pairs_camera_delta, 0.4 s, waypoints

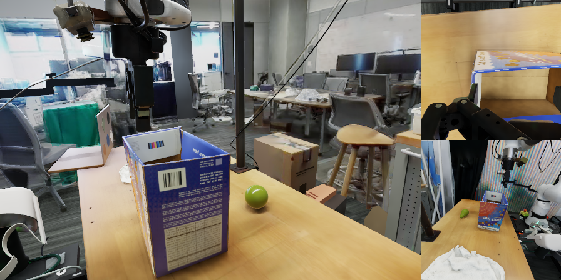R -129 -28 441, -5 95 30, -39 -30 87, 88. Camera 393, -5 -95 -30

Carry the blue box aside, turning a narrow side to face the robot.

position x=+58 y=-2 z=-19 rotation rx=+0.0 ry=+2.9 rz=-3.8
